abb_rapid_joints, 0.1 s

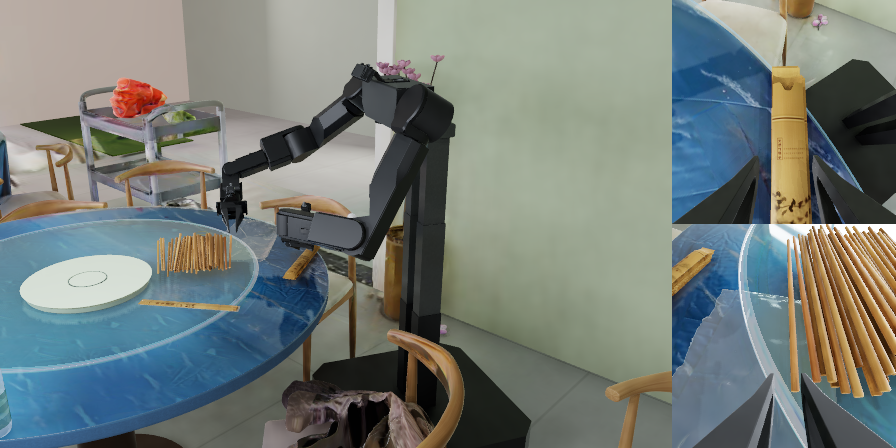R joints -38 42 43 -53 -1 71 -23, 557 -274 68, 14 81 -57, 98 -18 -1, 20. L joints 31 -6 -60 76 23 -70 -43, 356 -107 42, -36 -53 -77, -83 56 0, 42. Torso joints 39. Base. Camera 859 1729 813, -29 -89 -34, -95 31 0
T_ROB_R: MoveAbsJ [-37.9,42.0,43.2,-53.0,-0.8,70.8,-23.0], vmax, fine, tool0;
T_ROB_R: g_MoveTo 20.4;
T_ROB_L: MoveAbsJ [31.0,-6.5,-60.3,76.0,22.8,-70.0,-42.8], vmax, fine, tool0;
T_ROB_L: g_MoveTo 41.8;
Set_torso [39.0];
Set_base [0.0,0.0,0.0];

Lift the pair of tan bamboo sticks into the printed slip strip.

T_ROB_R: MoveAbsJ [-38.5,41.9,44.0,-51.7,0.5,70.2,-24.4], vmax, fine, tool0;
T_ROB_R: g_MoveTo 20.3;
T_ROB_L: MoveAbsJ [31.0,-6.8,-60.3,75.2,21.3,-70.3,-41.1], vmax, fine, tool0;
T_ROB_L: g_MoveTo 41.6;
